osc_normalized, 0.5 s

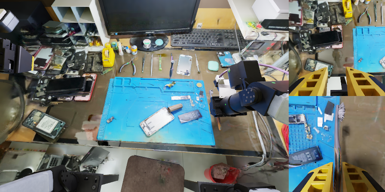R 285 -243 60, 28 1 -96, 8 -100 2, 10. L 274 331 294, 47 -1 -89, -1 -100 1, 25. Camera 59 3 546, 48 6 -87, 7 -100 -3

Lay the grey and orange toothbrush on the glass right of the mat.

[0.049, -0.307, -0.144, 0.007, 0.010, -0.017, 0.88, 0.000, 0.000, 0.000, 0.000, 0.000, 0.000, 0.47]
